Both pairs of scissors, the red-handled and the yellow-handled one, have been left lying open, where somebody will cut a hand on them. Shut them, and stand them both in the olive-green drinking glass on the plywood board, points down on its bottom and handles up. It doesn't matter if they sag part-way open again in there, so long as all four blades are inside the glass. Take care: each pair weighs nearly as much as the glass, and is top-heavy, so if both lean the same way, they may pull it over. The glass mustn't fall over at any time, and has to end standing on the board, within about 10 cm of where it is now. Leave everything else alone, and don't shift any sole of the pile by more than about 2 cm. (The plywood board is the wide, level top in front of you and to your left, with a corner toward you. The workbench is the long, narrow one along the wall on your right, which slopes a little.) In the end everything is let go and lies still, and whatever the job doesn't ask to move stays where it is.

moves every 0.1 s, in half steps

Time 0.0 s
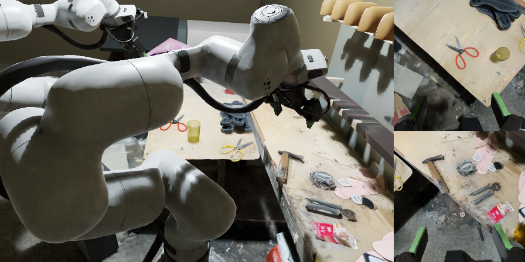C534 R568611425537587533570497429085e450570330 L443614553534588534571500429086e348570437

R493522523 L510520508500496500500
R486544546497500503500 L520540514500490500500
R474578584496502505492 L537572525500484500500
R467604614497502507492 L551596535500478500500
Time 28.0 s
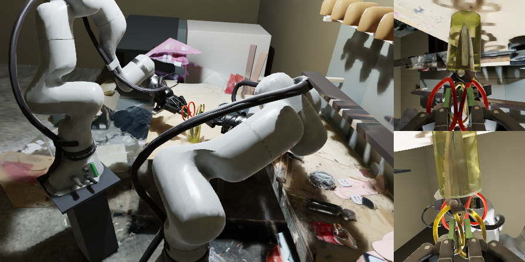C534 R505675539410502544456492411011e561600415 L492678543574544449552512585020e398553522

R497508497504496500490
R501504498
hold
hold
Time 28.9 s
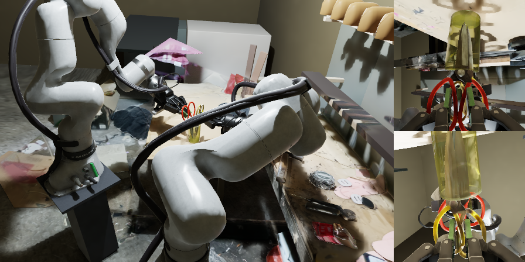C534 R505675539410501543457493410015e560601416 L492678543574544448552512584023e398553522

R503502499500500500518 L498502499500500500515
R501500498498500499509 L498500499500500500508
R502500494498500499509 L494496504500500500506
R508498490 L491492507
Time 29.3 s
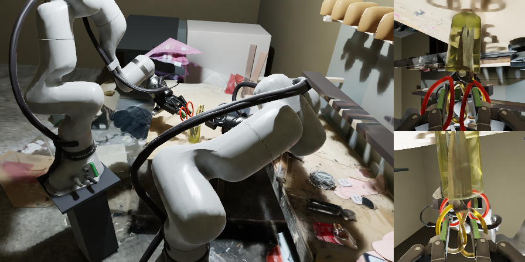C534 R506675539410501543457494410029e560601416 L491679543573544448552512584035e398553522

R526498482 L476482518
R542498474 L464472527
R559490465 L449454538
R571484457 L440440543
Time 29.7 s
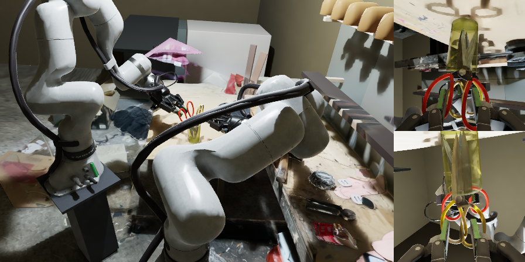C534 R512676537410501544456494410029e562601414 L486677547573544448553511584035e397553521

R571468455497498501517 L438424544500498500517
R569452456496498500517 L439412541499498502517
R551434462494496500531 L450404530499500502531
R536420467493496497522 L460400521499500502522
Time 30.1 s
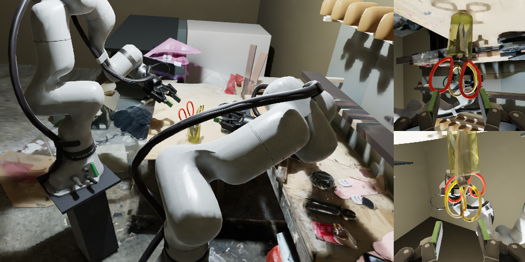C534 R524671532411498545455496411053e564599409 L478668554574543449552511584059e394550516

R518424475491496496537 L472410511499500502531
R505430481491496496527 L481424504499500502523
R492452482490496498520 L488448498499500504514
R487470484491498501510 L493466495499500504506
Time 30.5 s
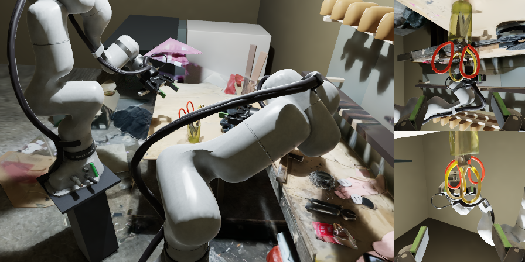C534 R527662531410501544456497410085e563594407 L476659555574544449552510585086e395547509

R485484483491498501500 L493478495
R486488486492500503500 L494482493
R488488487492500503500 L496484494
R488488487492500503500 L496484494
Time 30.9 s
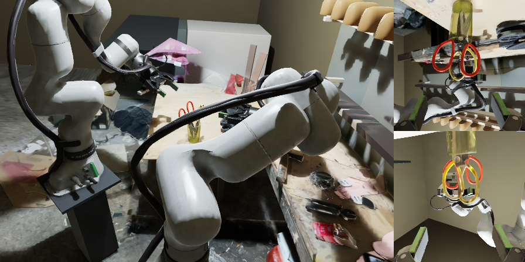C534 R526662530410501543457496410085e563593406 L476658555573544449552511584086e395546507

R491486490493500502500 L495486496
R494486493 L495490496
R497490497 L497494497
R498494499
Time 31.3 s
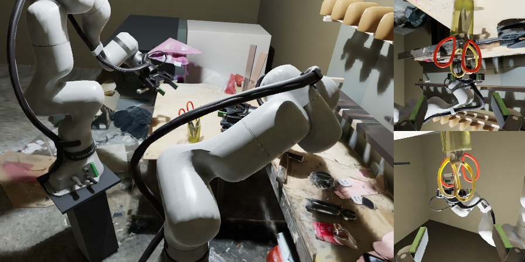C534 R525660529410502543457493410085e562590405 L475656555573544449552512584086e395546506

L500504496
R501502503 L501504496
R503504503 L501504498
R503504503
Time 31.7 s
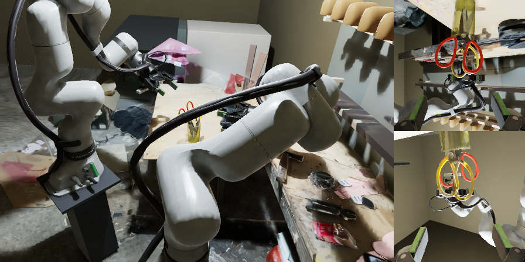C534 R525660529410502543457493410085e562589405 L475656555573544448552512584086e395546505

R503504503
R502504505
R502504505
R502504505
R502504505
R502504505
R502504505
R500504504
R500504504
R500504504
R500502504
R500502504
